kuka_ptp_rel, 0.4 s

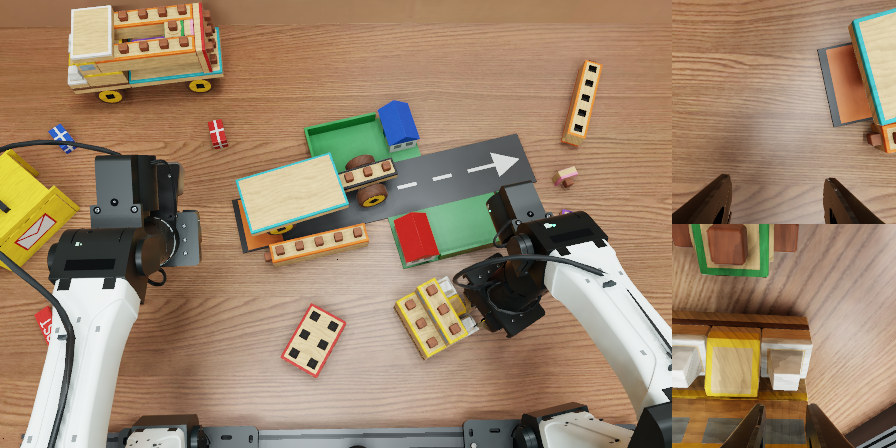R joints 12 82 50 -65 -13 70, 180 -174 83, -15 20 -97, -86 -51 3, 22. L joints 1 71 58 -53 0 0, 285 250 169, 42 0 -91, 1 -100 1, 46. Camera 31 40 899, 34 -1 -94, -2 -100 0

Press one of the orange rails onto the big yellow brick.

R: PTP_REL {A1 1.75, A2 6.59, A3 10.41, A4 -1.57, A5 -3.32, A6 -34.34}
R: GRIP(24.1)
L: GRIP(47.0)
